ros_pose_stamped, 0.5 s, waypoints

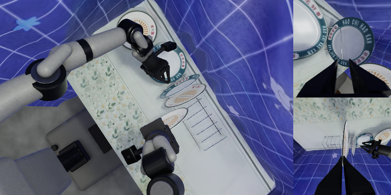R 420 -94 318, 24 -3 -97, 8 100 -1, 3. L 537 49 138, 15 -74 -66, 23 -62 75, 30. Camera 418 -5 996, 3 4 -100, 83 -56 0
right_pose: {position: {x: 0.4199, y: -0.0937, z: 0.3176}, orientation: {x: 0.040, y: 0.992, z: -0.010, w: 0.122}}
right_gripper: {position: 0.0029}
left_pose: {position: {x: 0.5375, y: 0.0487, z: 0.1382}, orientation: {x: 0.900, y: 0.134, z: 0.019, w: 0.414}}
left_gripper: {position: 0.0304}

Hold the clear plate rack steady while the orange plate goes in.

right_pose: {position: {x: 0.4311, y: -0.0969, z: 0.3166}, orientation: {x: 0.031, y: 0.992, z: -0.020, w: 0.124}}
right_gripper: {position: 0.0000}
left_pose: {position: {x: 0.5393, y: 0.0503, z: 0.1330}, orientation: {x: 0.892, y: 0.150, z: 0.021, w: 0.425}}
left_gripper: {position: 0.0301}
